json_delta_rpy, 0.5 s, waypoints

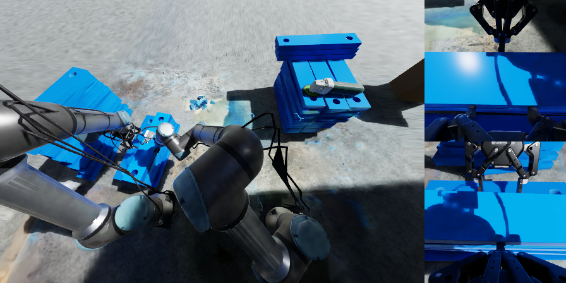R 354 419 170, 6 50 -86, 99 -12 0, 0. L 373 551 160, -7 -50 -86, -99 13 0, 88. Camera 73 -3 940, 41 9 -91, 11 -99 -5

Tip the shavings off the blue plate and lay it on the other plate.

{"right": {"position": {"x": 0.0, "y": 1.0, "z": -3.9}, "rotation": {"roll": 0.1, "pitch": -0.5, "yaw": 0.0}}, "left": {"position": {"x": -1.1, "y": 0.7, "z": -5.0}, "rotation": {"roll": -0.4, "pitch": 0.3, "yaw": 0.3}}}
